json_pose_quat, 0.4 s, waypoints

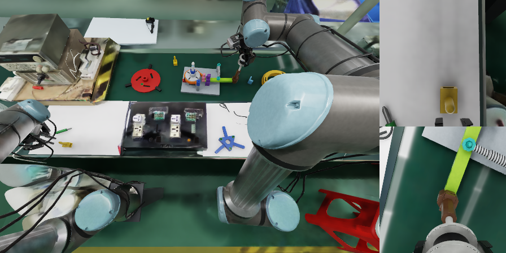R 677 -277 195, 8 -23 -97, 94 33 0, 54. L 268 670 94, 0 0 -100, -100 2 0, 20. Camera 76 1 753, 38 0 -93, 1 -100 0
{"right": {"position": [0.677, -0.277, 0.195], "rotation": [0.101, 0.575, 0.809, -0.070], "gripper": 0.054}, "left": {"position": [0.268, 0.670, 0.094], "rotation": [0.000, 0.699, -0.715, 0.001], "gripper": 0.020}}

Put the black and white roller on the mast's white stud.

{"right": {"position": [0.677, -0.276, 0.190], "rotation": [0.099, 0.578, 0.807, -0.069], "gripper": 0.014}, "left": {"position": [0.268, 0.669, 0.095], "rotation": [0.004, 0.699, -0.715, 0.000]}}
